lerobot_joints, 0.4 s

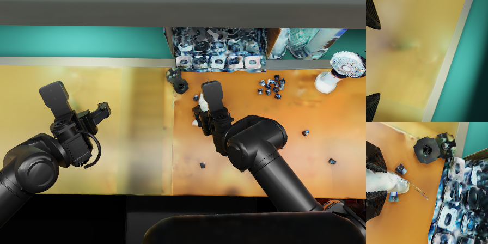R joints -6 -7 35 -84 -30 45 -28, 400 -27 15, 51 13 -85, 26 -97 0, 31. L joints 11 54 -26 -114 87 15 59, 357 329 114, 48 21 -85, 39 -92 0, 95. Camera 165 42 988, 19 0 -98, 1 -100 0
{"right_j1.pos": -6.3, "right_j2.pos": -6.5, "right_j3.pos": 34.8, "right_j4.pos": -84.3, "right_j5.pos": -30.3, "right_j6.pos": 45.5, "right_j7.pos": -27.6, "right_grip.pos": 32, "left_j1.pos": 11.0, "left_j2.pos": 53.6, "left_j3.pos": -25.6, "left_j4.pos": -114.3, "left_j5.pos": 86.9, "left_j6.pos": 15.1, "left_j7.pos": 59.0, "left_grip.pos": 100}

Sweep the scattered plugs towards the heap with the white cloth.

{"right_j1.pos": -5.9, "right_j2.pos": -12.4, "right_j3.pos": 30.8, "right_j4.pos": -86.4, "right_j5.pos": -35.0, "right_j6.pos": 44.4, "right_j7.pos": -26.6, "right_grip.pos": 0, "left_j1.pos": 11.0, "left_j2.pos": 53.6, "left_j3.pos": -25.6, "left_j4.pos": -114.3, "left_j5.pos": 86.9, "left_j6.pos": 15.1, "left_j7.pos": 59.0, "left_grip.pos": 100}
